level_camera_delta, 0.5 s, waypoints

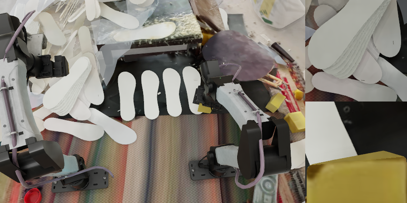R 210 800 469, 8 94 33, 96 2 -27, 54. L -337 581 452, -3 89 46, 99 -2 11, 93. Camera 893, -1 86 51, 100 1 0

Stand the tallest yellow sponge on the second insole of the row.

R320496607506470496497 L500500500500500500501
